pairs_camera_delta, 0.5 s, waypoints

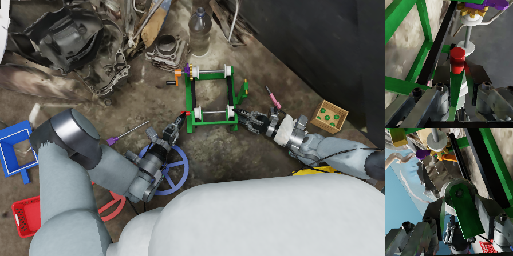R 148 -52 1092, -89 -40 22, 1 46 89, 35. L -29 -44 1090, 50 -78 39, -2 -45 -89, 16. Camera 1194, 0 -22 -98

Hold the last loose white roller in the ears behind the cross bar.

R: position x=+0 y=+0 z=+0 rotation rx=+0.0 ry=+0.1 rz=-0.1 grip=-35 | L: position x=+12 y=+3 z=-1 rotation rx=-0.4 ry=+0.2 rz=+0.1 grip=-16
